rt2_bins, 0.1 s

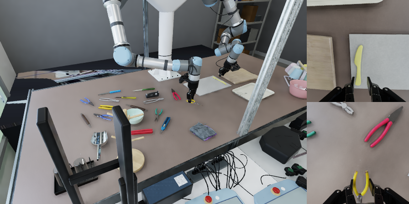R 595 -116 63, 0 0 -100, -50 87 0, 46. L 395 394 76, -34 0 -94, 2 -100 0, 36. Camera 1445 -870 789, -74 38 -56, 45 89 0

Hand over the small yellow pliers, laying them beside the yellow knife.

0 128 128 128 128 128 128 240 128 128 128 128 128 128 148
